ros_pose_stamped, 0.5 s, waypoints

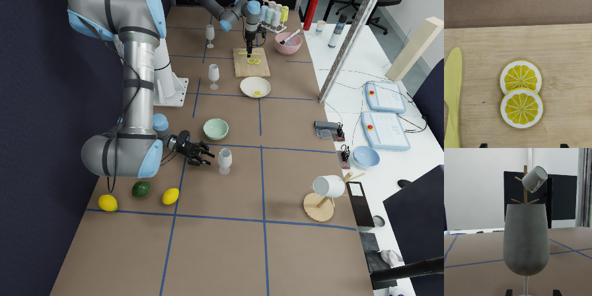R 335 -535 61, 93 -35 -12, -35 -94 0, 44. L 520 341 81, 0 0 -100, 6 -100 0, 75. Camera 418 -1122 1004, -3 57 -82, 100 6 1
right_pose: {position: {x: 0.3351, y: -0.5349, z: 0.0607}, orientation: {x: 0.737, y: -0.135, z: 0.652, w: 0.116}}
right_gripper: {position: 0.0438}
left_pose: {position: {x: 0.5205, y: 0.3414, z: 0.0813}, orientation: {x: 1.000, y: 0.028, z: 0.001, w: 0.001}}
left_gripper: {position: 0.0746}

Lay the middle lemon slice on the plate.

right_pose: {position: {x: 0.3351, y: -0.5347, z: 0.0608}, orientation: {x: 0.737, y: -0.135, z: 0.652, w: 0.116}}
right_gripper: {position: 0.0441}
left_pose: {position: {x: 0.5504, y: 0.3443, z: 0.0401}, orientation: {x: 1.000, y: 0.028, z: 0.001, w: 0.001}}
left_gripper: {position: 0.0744}
